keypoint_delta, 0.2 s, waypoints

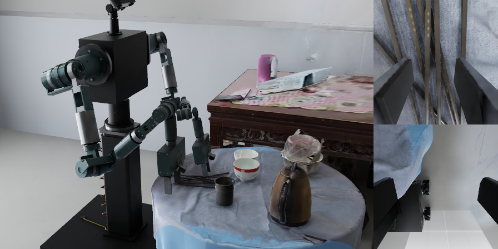R -48 720 1354, 3 100 0, -34 1 -94, 80. L 89 868 1760, 18 98 -3, -25 1 -97, 38. Camera 929, 0 34 94, 100 0 0

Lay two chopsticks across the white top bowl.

L502503501480503508478503499
